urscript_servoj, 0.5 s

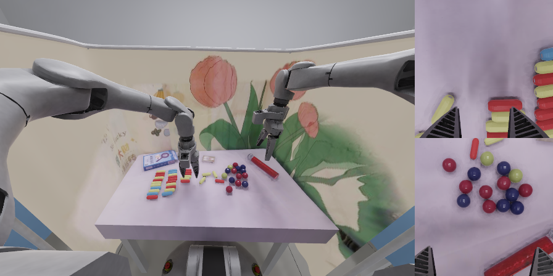R joints 45 -45 -118 -82 29 -31 78, 431 -245 205, 0 8 -100, 100 0 0, 119. L joints -35 32 124 -84 9 -37 -56, 389 130 64, 7 0 -100, -2 100 0, 60. Base. Camera -122 25 579, 88 2 -48, 3 -100 1
servoj([0.7816, -0.7767, -2.0660, -1.4335, 0.5068, -0.5395, 1.3655]) # right
rq_move(2) # right
servoj([-0.6142, 0.5583, 2.1608, -1.4718, 0.1520, -0.6544, -0.9827]) # left
rq_move(128) # left
set_base([0.000, 0.000, 0.0000])

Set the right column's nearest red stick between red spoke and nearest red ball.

servoj([-0.6286, 0.6222, 2.1789, -1.4743, 0.1572, -0.6860, -0.9795]) # left
set_base([0.000, 0.000, 0.0003])
